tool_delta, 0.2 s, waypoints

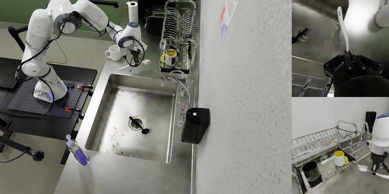R -74 1107 1081, 0 100 1, -16 0 99, 10. Camera 1194, 0 82 57, 100 0 0

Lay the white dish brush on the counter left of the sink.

R475538506501501506490
